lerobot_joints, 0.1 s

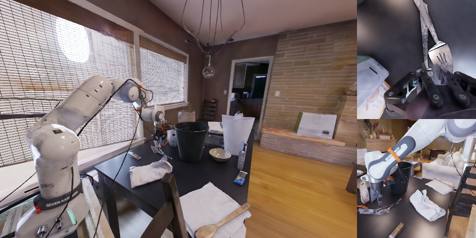R joints 12 44 12 -90 -11 132 -42, 650 261 73, 0 0 -100, -94 33 0, 27. Camera 25 -601 544, 69 69 -23, 71 -71 1
{"j1.pos": 11.9, "j2.pos": 43.7, "j3.pos": 11.6, "j4.pos": -89.6, "j5.pos": -10.9, "j6.pos": 132.1, "j7.pos": -41.7, "grip.pos": 30}

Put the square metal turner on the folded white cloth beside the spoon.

{"j1.pos": 12.3, "j2.pos": 43.8, "j3.pos": 11.1, "j4.pos": -89.5, "j5.pos": -10.8, "j6.pos": 132.4, "j7.pos": -41.3, "grip.pos": 30}
